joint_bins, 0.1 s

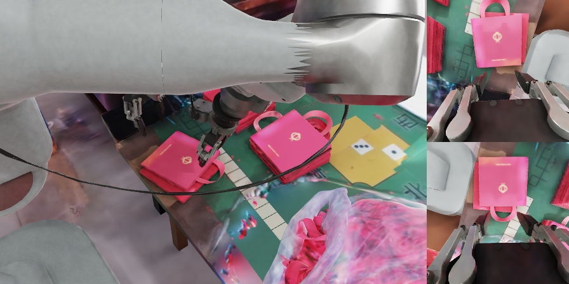R joints 27 54 -98 97 36 -21 -37, 368 -74 83, -9 25 -96, 94 35 0, 61. L joints -27 -51 102 -116 -84 38 -14, 311 88 85, 6 -18 -98, -94 -34 1, 61. Camera 20 -568 778, 40 55 -73, 81 -59 0

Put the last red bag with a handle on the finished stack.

124 130 128 124 128 130 130 154 128 121 136 133 126 118 127 155
